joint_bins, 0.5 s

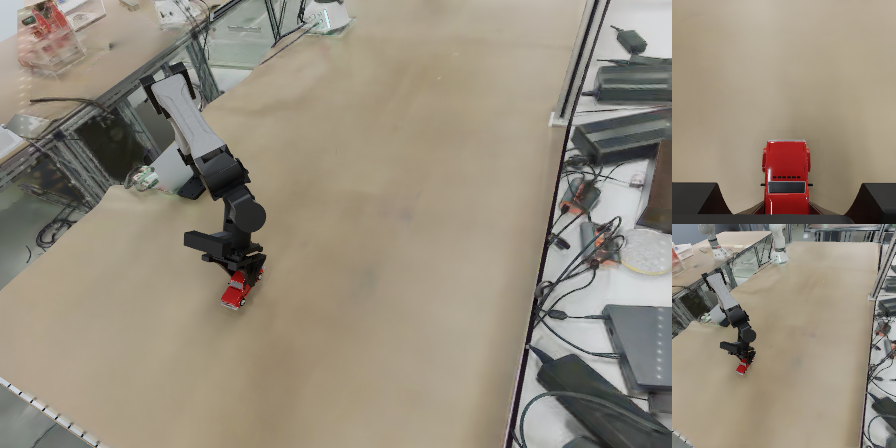R joints -32 121 91 -37 32 51, 364 -295 49, 1 -62 -78, -100 -2 0, 36. Camera 855 -611 749, -39 55 -74, 89 43 -15

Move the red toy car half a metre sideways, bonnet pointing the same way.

128 132 126 133 128 130 0
